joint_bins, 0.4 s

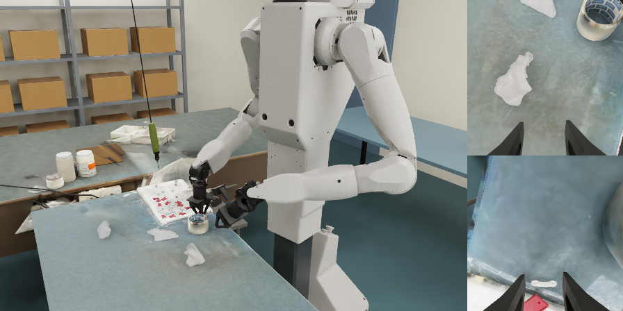R joints 34 -21 -2 98 73 7 65, 194 -362 15, -4 -1 -100, 99 16 -4, 31. L joints 10 33 -56 -100 -1 29 37, 360 -59 160, 6 -66 -75, -100 -9 -1, 34. Torso joints -65. Base. Head -55 55. Camera 1243 872 882, -67 -66 -34, -70 71 0

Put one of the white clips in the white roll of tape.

127 128 129 126 128 129 128 93 128 128 128 128 128 128 128 98 128 128 128 128 128 128
